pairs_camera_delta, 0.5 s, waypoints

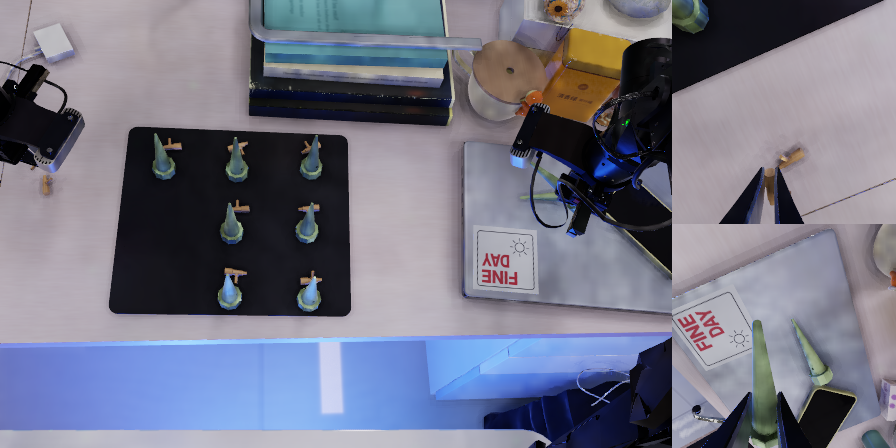R 278 -40 821, -13 27 95, 44 -85 30, 16. L -369 -80 859, 22 47 85, -37 85 -37, 7. Camera 849, 11 -38 -92

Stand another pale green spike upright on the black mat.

R: position x=-78 y=+2 z=-21 rotation rx=+8.3 ry=+5.5 rz=+11.9 grip=-16 | L: position x=+5 y=-4 z=-9 rotation rx=+0.5 ry=+1.7 rz=-5.5 grip=-7
